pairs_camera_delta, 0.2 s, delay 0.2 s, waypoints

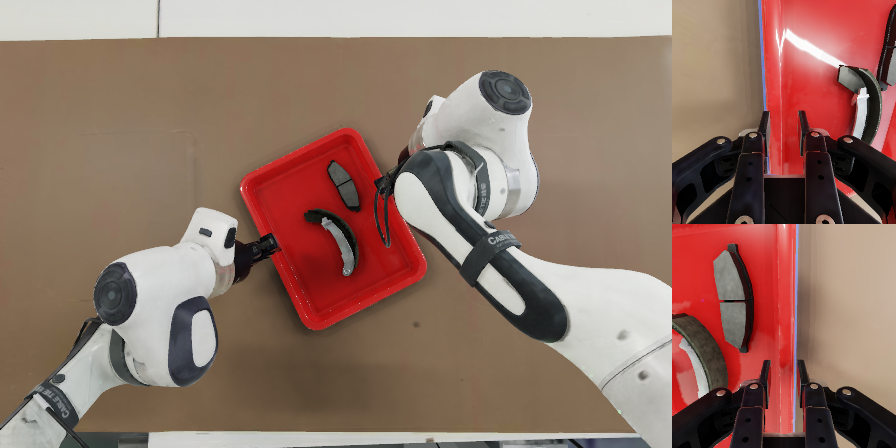R 103 -64 821, -28 27 92, 85 -37 37, 25. L -124 49 805, 38 -9 92, 81 -45 -37, 26. Camera 865, -1 -11 -99

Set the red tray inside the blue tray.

R: position x=+5 y=-2 z=-20 rotation rx=+0.6 ry=-0.7 rz=-0.1 grip=+35 | L: position x=-9 y=+4 z=-14 rotation rx=-0.5 ry=-0.1 rz=+0.9 grip=+34
